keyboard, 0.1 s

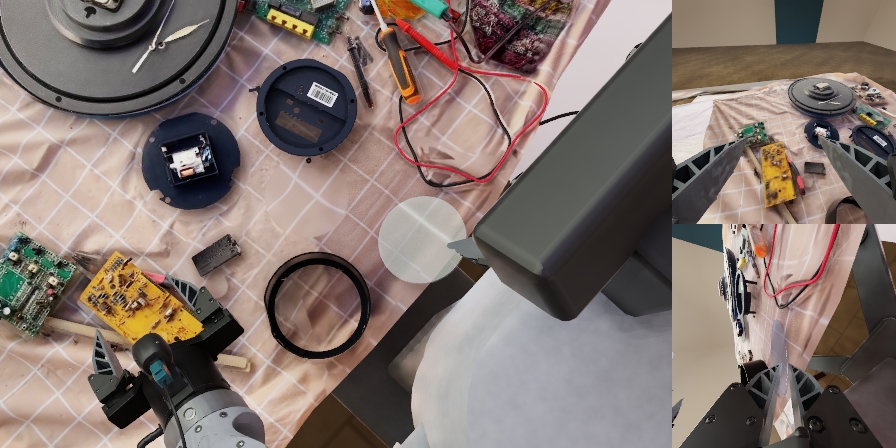R 142 1108 145, -78 57 26, 54 82 -18, 7. L -189 930 59, -52 57 64, 77 0 63, 83. Camera 1139, 0 99 15, 100 0 0

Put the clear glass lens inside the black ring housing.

R> a3 r6 w1 x7
